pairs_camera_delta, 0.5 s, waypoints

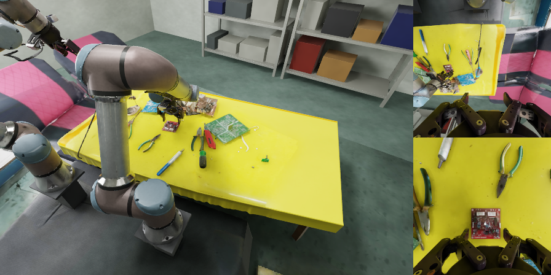R -200 -90 1246, 0 72 69, -97 -17 18, 88. L -590 -364 967, 21 32 92, -92 -26 30, 88. Camera 823, 0 -72 -69

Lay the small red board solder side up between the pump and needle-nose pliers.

R: position x=+0 y=+15 z=+14 rotation rx=-0.1 ry=+0.0 rz=+0.0
